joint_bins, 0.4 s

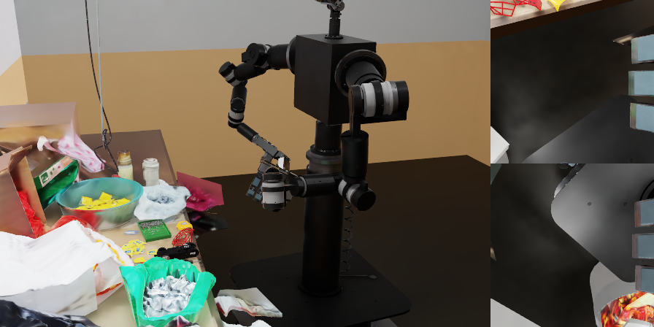R joints 102 -14 -146 -117 -51 -50 44, 116 -311 44, 57 -1 -82, -3 -100 -1, 73, tips -111 -55 138, -129 -137 138, -105 -157 138, -80 -175 131. L joints -82 -93 -113 105 -66 -118 -61, 266 108 119, 41 9 -91, 21 -98 -1, 70, tips -112 56 137, -126 134 137, -102 155 137, -78 174 129. Torso joints 29. Base. Head 0 45. Camera 931 1717 911, -31 -89 -34, -94 34 0

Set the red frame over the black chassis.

128 128 128 128 128 128 128 162 128 128 128 128 128 128 128 128 128 128 128 128 128 128 128 128 128 128 128 153 128 128 128 128 128 128 128 128 128 128 128 128 128 144 128 128 128 128
